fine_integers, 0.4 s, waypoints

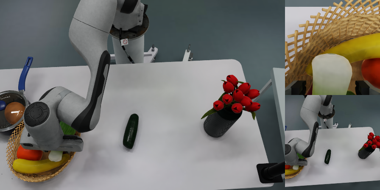R 755 0 76, 11 -6 -99, 27 -96 9, 65. Camera 894 368 967, -45 -13 -88, -30 96 1
75485,-3,7575,30296,4305,1512,6543

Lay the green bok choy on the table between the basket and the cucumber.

75669,20,7332,30296,4306,1520,4752
